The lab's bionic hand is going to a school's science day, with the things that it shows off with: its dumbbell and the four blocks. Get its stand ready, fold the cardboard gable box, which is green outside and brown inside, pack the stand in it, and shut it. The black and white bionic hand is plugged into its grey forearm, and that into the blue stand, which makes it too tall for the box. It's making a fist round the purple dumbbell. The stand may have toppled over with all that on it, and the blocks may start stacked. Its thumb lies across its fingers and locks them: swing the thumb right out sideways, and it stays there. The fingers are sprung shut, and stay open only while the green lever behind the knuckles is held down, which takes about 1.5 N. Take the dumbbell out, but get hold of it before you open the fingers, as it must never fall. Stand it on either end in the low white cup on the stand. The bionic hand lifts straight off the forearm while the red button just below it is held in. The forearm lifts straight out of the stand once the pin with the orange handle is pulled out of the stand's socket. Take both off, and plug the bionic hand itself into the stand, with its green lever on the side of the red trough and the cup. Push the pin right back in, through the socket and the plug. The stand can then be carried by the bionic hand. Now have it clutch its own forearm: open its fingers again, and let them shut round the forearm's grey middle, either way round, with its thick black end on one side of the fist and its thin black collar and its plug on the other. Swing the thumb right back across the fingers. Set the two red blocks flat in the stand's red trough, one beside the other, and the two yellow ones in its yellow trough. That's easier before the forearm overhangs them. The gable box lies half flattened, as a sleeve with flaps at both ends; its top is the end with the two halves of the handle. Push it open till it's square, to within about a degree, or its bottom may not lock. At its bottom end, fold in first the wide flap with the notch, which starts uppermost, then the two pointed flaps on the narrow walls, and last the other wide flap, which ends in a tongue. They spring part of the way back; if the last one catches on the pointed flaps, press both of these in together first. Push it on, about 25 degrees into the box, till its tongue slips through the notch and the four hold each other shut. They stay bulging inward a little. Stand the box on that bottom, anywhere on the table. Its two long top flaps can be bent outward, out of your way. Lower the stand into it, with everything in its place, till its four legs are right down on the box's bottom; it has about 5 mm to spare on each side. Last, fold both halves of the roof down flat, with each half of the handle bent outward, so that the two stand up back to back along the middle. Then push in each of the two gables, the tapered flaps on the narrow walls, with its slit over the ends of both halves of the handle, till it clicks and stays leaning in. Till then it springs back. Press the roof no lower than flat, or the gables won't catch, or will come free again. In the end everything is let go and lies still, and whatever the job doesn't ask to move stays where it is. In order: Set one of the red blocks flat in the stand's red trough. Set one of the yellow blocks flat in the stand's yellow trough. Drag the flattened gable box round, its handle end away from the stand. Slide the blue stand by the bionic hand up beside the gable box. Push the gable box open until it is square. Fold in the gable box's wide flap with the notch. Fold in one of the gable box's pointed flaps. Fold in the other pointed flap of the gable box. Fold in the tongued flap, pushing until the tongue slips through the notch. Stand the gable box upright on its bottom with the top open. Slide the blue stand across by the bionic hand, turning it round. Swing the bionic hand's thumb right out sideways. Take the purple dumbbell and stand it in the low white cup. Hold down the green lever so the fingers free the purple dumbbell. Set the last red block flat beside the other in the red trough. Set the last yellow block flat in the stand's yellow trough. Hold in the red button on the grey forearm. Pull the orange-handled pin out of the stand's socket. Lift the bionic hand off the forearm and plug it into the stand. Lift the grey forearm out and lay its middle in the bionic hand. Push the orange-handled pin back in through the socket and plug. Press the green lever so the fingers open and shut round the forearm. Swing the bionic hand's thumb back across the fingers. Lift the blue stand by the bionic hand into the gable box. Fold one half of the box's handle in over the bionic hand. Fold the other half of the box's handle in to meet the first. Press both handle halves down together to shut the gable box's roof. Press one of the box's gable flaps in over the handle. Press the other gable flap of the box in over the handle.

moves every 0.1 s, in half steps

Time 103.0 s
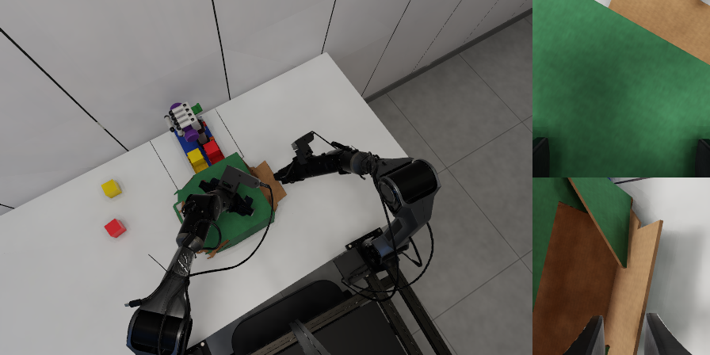C572 R509740332424565504553558562020 L479727313522590537587499450077

R514522511537468501500 L488588458469500505500
R513520513538468502495 L488586458471500506500
R513520513538468502500 L488586458471500506500
R513520513537468501494 L488586458471502506500
R513520513536470503500 L488586458471500506500
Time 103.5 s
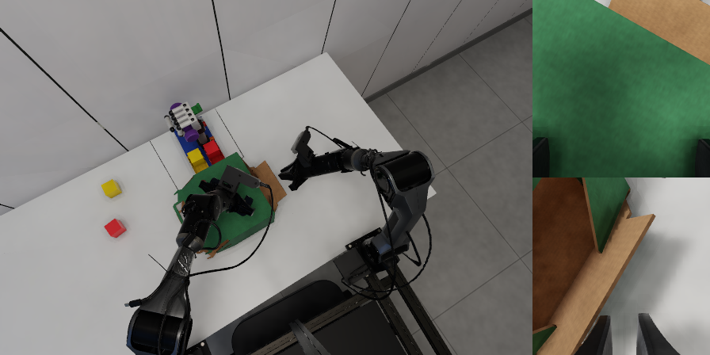C572 R512746334424565503536537585011 L479727313522590537587499450077

R512518514537470504500 L488586458471500506500
R511518516537468504500 L488588458469500505500
R506508513526478504500 L488588458471500506500
R505506512524482503500 L488586458471500506500
R504504514523482504500 L488586458471500506500
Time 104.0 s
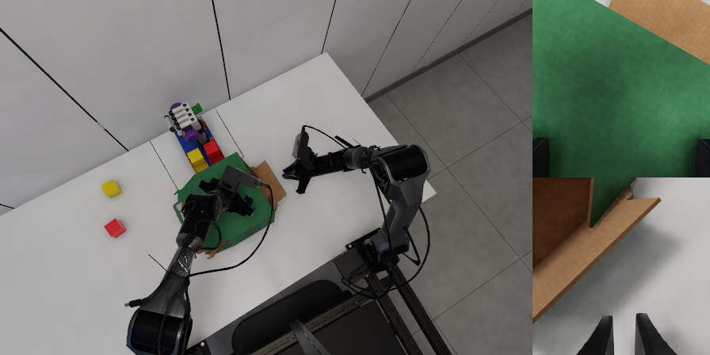C572 R514750336424565503519518596010 L479727313522590538587499450077

R505506515524482503500 L488586458469500505500
R505506515523482504490 L488586458469500505500
R504506514521482503490 L488586458471500506500
R504506514523482504500 L488588458471500506500
R502504513519486504500 L488586458471500506500
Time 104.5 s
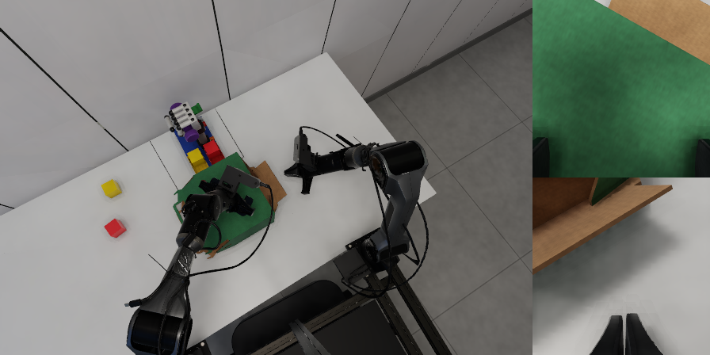C572 R516753337424565503507504600000 L479727313522590538587499450077

R501498510511492504500 L488586458471500506500
R499494509504498505500 L489588456469500505500
R498492508 L488586458469500505500
R496492507 L488586458471500506500
R497492505 L488586458471502506500
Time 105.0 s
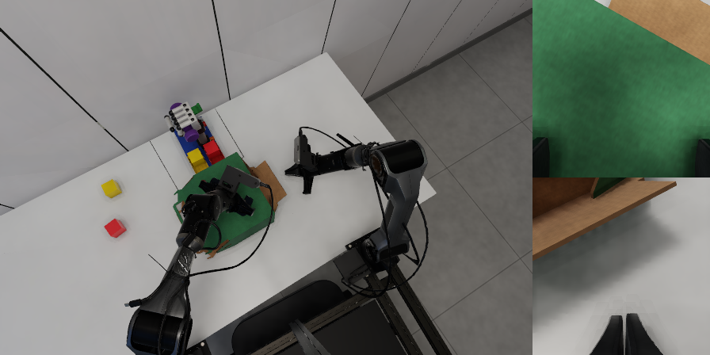C572 R516753338424565503503499600000 L479727313522590538587499450077

R497492505 L488586458471500506500
R498494503 L488586458471500506500
R498496503 L488586458469500505500
L488586458471500506500
L488586458471500506500
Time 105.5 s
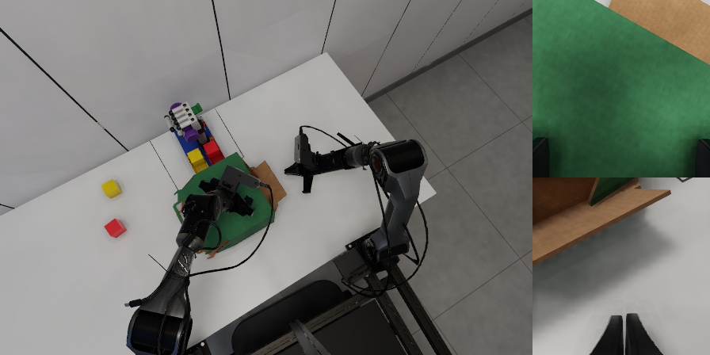C572 R516753338423563503503499600000 L479727313522590538587499450077

L488588458471500506500
L488586458471500506500
R478498489500496512500 L488586458471500506500
R458496477499494525500 L488588458469500505500
R442492468501490533500 L488586458471500506500
R436490460502488536500 L488586458471500506500
R440478460501488531500 L488586458471500506500
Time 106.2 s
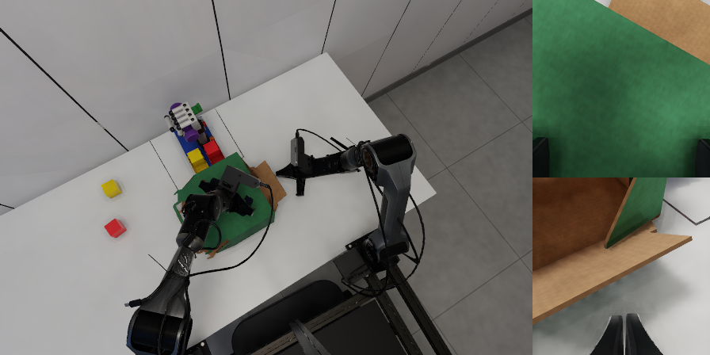C572 R508751335413548500500499600000 L479727313522590538587499450077

R444468465500488528500 L488586458471500506500
R445468467498488522500 L488586458471500506500
R441474470498484522500 L488588458469500505500
R435480468500482516500 L488586458471500506500
R432486469500482512500 L488586458471500506500
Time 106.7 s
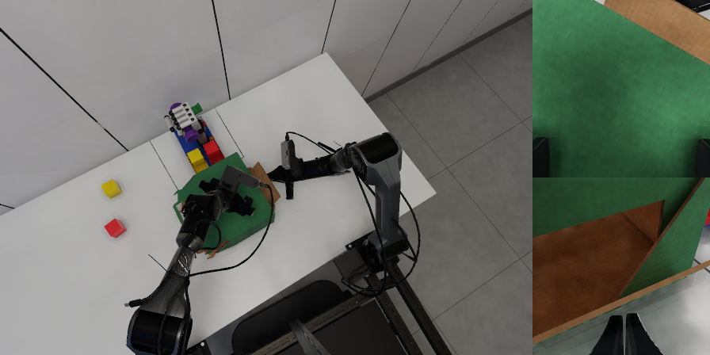C572 R497748331407536493492499600000 L479727313522590538587499450077

R439488469500486507500 L488586458471500506500
R448490469498490503500 L488588458471500506500
R457490470498492503500 L488588458471500506500
R461490472499494502500 L488586458469500505500
R464490474 L486588457469500505500
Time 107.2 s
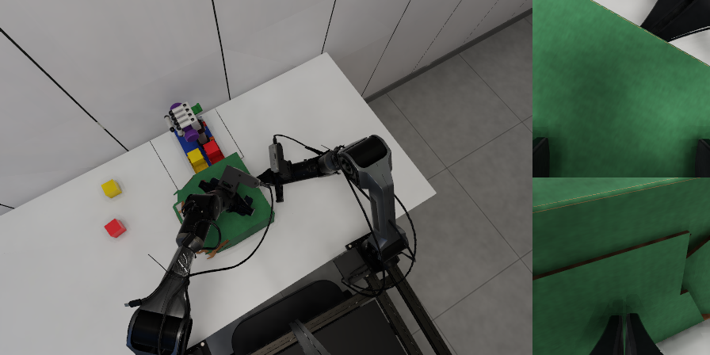C572 R489747328407534490489499599000 L479727313522590538587499450077

R462490473 L488586458471500506500
R462488470 L489586456471500506500
R460488469 L489586456471502506500
R469486474 L489588456469502505500
R477486480501494503500 L490586457469502505500
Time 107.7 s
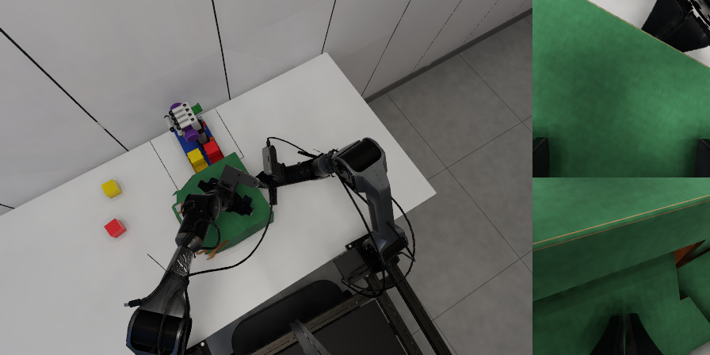C572 R485747326407535490489500599000 L478727313522590538587499451077

R485486482501494503500 L489586456471500506500
R485486482501494503500 L489586456471502506500
R486486480501494503500 L489588456469500505500
R486486480502494501500 L490588457469500505500
R516484489502498501500 L489586456471500506500
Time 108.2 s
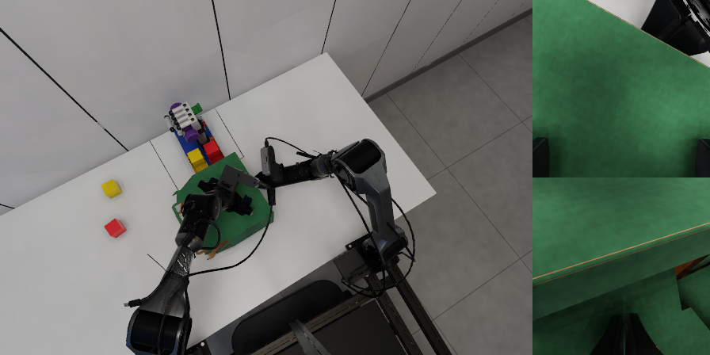C572 R483745325407534489488499599000 L478727313522590538587499451077

R549484499501504498500 L489586456471502506500
R570488507499508497500 L489588456471502506500
R574492512500510496500 L490588457469502505500
R567496512500508496500 L489588456469500505500
R547500507 L489586456471500506500
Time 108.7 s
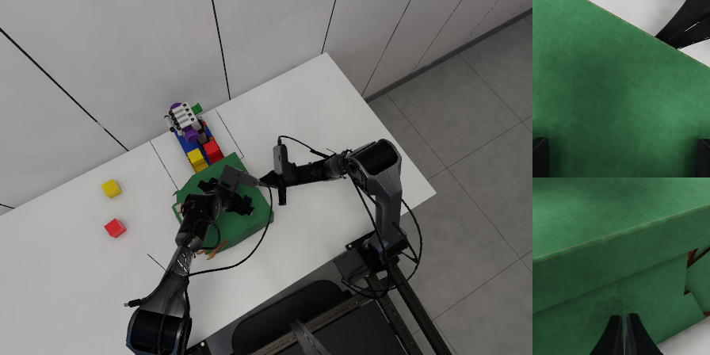C572 R493742325407535493492500600000 L478727313522590538587499451077

R540500507501504498500 L489586456471502506500
R538500506501506498500 L489588456471502506500
R538500506 L490586457469500505500
R535500507 L489586456469500505500
R534502506 L489588456471500506500
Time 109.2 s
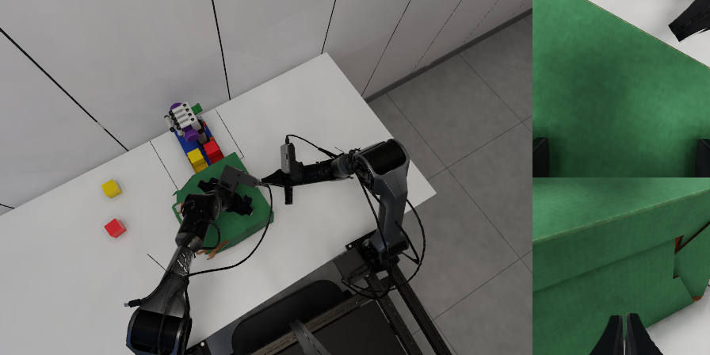C572 R497740326406535495494499600000 L478727313522590538587499451077

R534502506499504497500 L489586456471502506500
R532502505499506497500 L489586456471502506500
R530502504499506497500 L490588454469502505500
R524504503 L489586456469500505500
R520504502 L489586456471500506500
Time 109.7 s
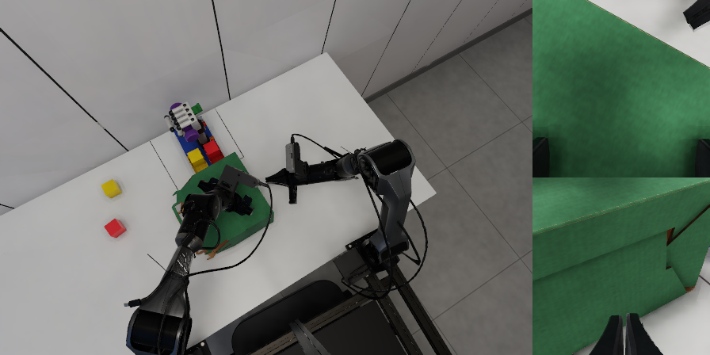C572 R500740327406535497496500600000 L478727313522590538587499451077

R517504503 L489586456471500506500
R515504502 L489588456471502506500
R515506502 L489588456469502505500
R515506502 L490586454469502505500
R511504502 L489586456469500505500
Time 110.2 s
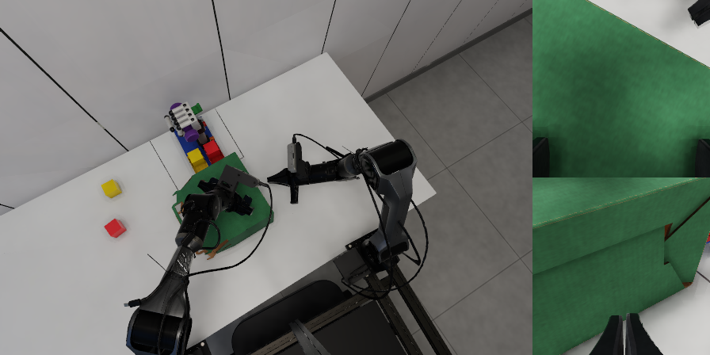C572 R502740327407536497497500600000 L478727313522590538587499451077

R506502501 L490588457471502506500
L492586455471502506500
L489586456471500506500
L489588456469500505500
L489588456469500505500
L493558465476502505500
L495528474482500503500
L497504482487500502500
L497506482487500502500
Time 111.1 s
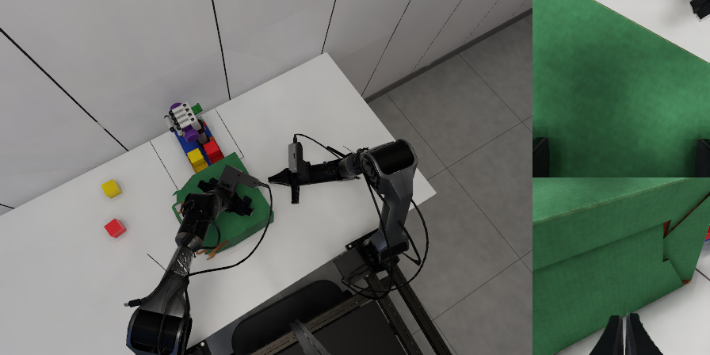C572 R502740327407536497497500600000 L478727312522591536587499450077

L496480486496494495500
L498450492507486488500
L499452495507486488500
L495456488509476480500
L492468482510468476500
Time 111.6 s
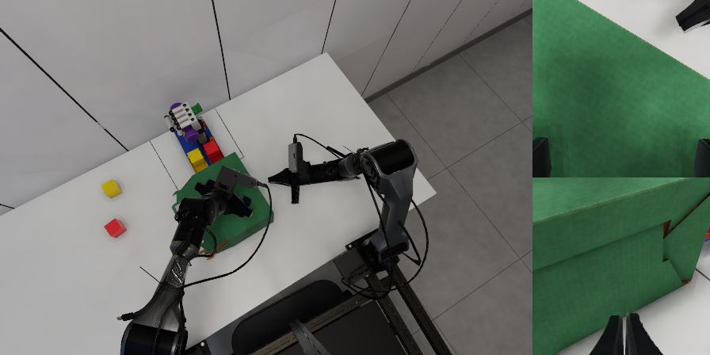C572 R502740327407536497497500600000 L478719310524588541590496456077

L489470475511462469500
L488466477512460468500
R499472497500504500500 L489470479511462469500
R497442494500510500500 L490474482510466471500
R493422491499514502500 L490480482508470475500
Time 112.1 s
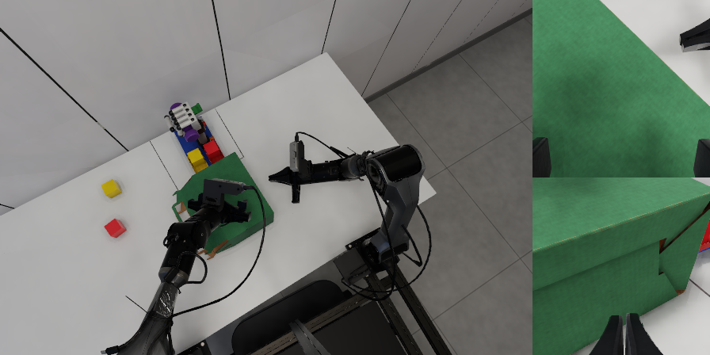C572 R502734326406535500499497600000 L477714305528579554595482476077

R484422484496516502500 L490482482508470475500
R475424480495518501500 L490482482508468475500
R472436484495516501500 L490484485507470476500
R458464477496512500500 L490484485507472476505
R441492470496508500500 L489486484507472476505
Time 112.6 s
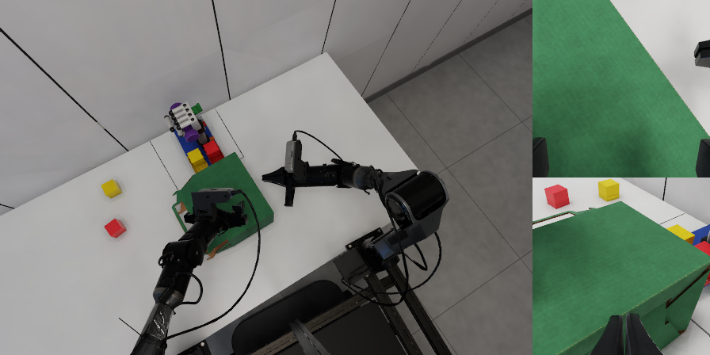C572 R496721321406534507506498600000 L475711301528572564595470492081

R430508461496506500500 L490488482508472475500
R446522470497506498500 L487488478508468470500
R462536482496506495500 L486486476509464468500
R480532495497504494500 L491490483507472476500
R491522499498504496500 L495492492504484486500
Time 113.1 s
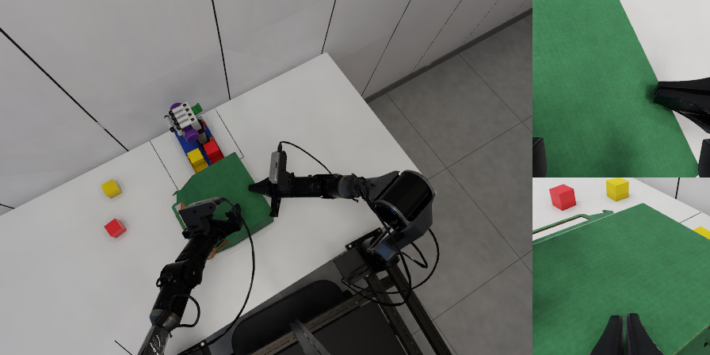C572 R488724316407535508508499600000 L473708297526563573589455507082

R499524502499502495500 L494494490504482481500
R502534501497502494500 L492496479507474476500
R500532500497502494500 L488498470509466468500
R500522500 L486500469509462466500
R500516500 L484502468507460465500
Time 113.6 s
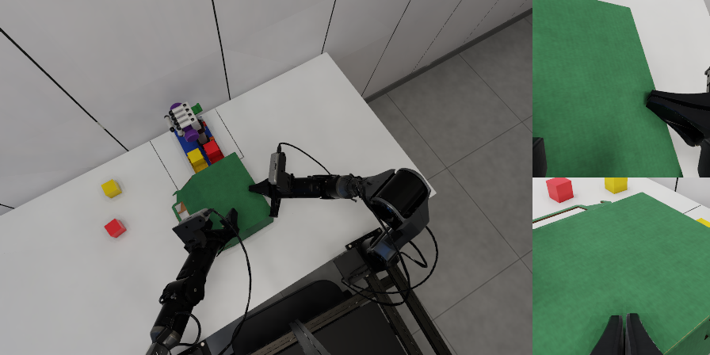C572 R488726316407536508508499600000 L471708291521555580578441520082

R500516500 L483506466508460463500
R500516500 L482512464507458465500
R500516500 L481518461507458465500
R501514498 L478526459506458466500
R501514498 L475532455504458465500
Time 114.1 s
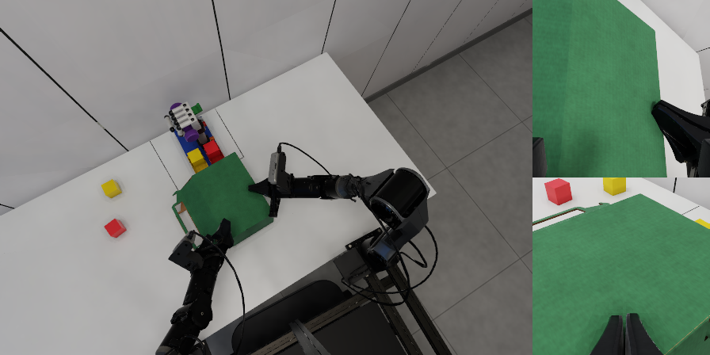C572 R488726316407536509509499600000 L468711283510547587556424535082

R501514498 L476544451501458470505
R501514498 L476552451498458476505
R502514497 L477544461499466483500
R504514498 L477546468498472492500
R504514498 L483546474496480500500
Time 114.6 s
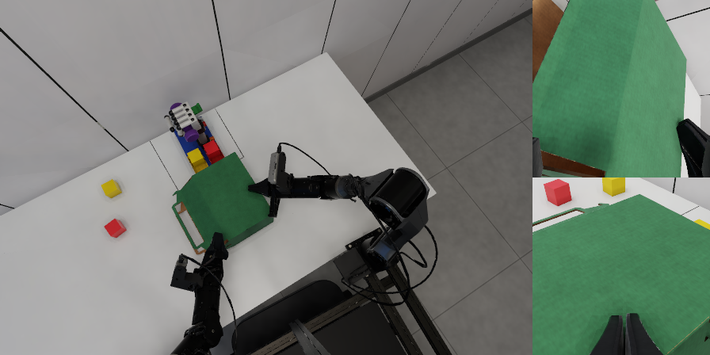C572 R488726316407536509509500600000 L465719275496546589537418544087

R504514498 L486544476494484503500
R504514498 L487538478494486503500
R504514498 L487534483495488504500
R504514498 L489530484496490502500
R504514498 L489526487496490502500
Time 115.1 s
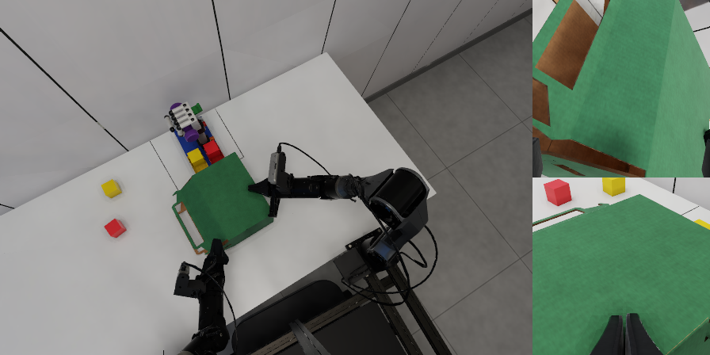C572 R488726316407536509509499600000 L464725271489547587535419548087

R504514498 L489524487496490502500
R504514498 L489526487495492504500
R504514498 L489526487494492503500
R504514498 L490520489495494501500
R504514498 L492516493496496502500
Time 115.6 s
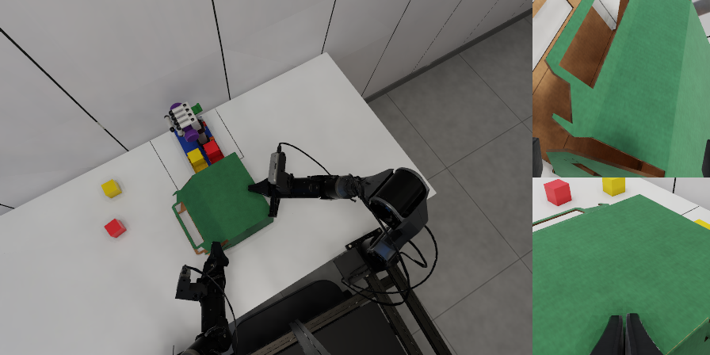C572 R488726316407536509509499600000 L463727270485548586534420550087

R504514498 L492512493
R504514498 L493510496
R504514498 L493510496
R504514498 L493510496
R504514498 L495508497
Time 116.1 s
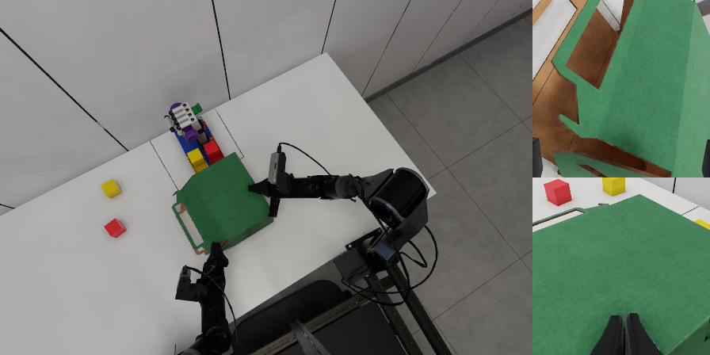C572 R488726316407536509509499600000 L463728269485549586534421551087

R504514498 L497506498
R504514498
R504514498
R504514498
R504514498
R504514498 L495510520
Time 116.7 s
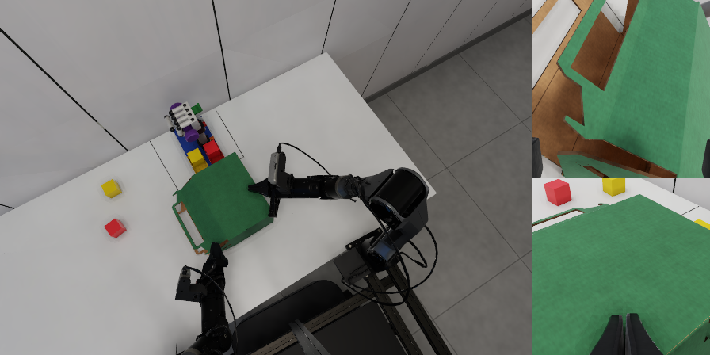C572 R488726316407536509509499600000 L462729269483549585534422552087

R504514498 L490522541
R504514498 L490528557501500498500
R504514498 L499528564502504497500
R504514498 L507516546503506495500
R504514498 L511506528502506497500
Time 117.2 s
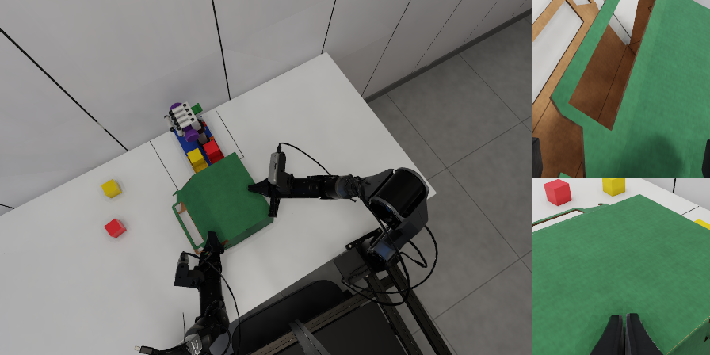C572 R488726316407536509509499600000 L458735277482549585534422552087

R504514498 L511498513
R504514498 L508496510
R504514498 L509494508
R504514498 L509494508
R504514498 L514486508508510510494
